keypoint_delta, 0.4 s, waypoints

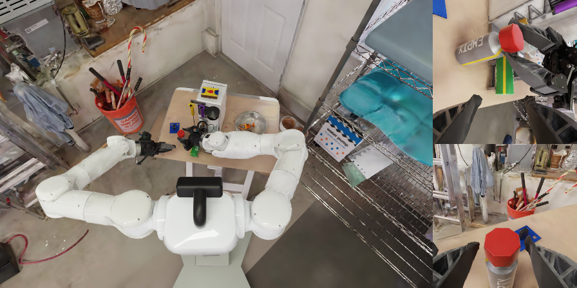R -173 1093 614, -75 47 46, 52 -1 85, 51. L -217 1094 529, 84 49 23, 53 -84 -14, 55. Camera 1199, 0 89 45, 100 0 0

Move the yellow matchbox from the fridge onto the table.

R532391462528527541546496535 L500500500502496499498504501
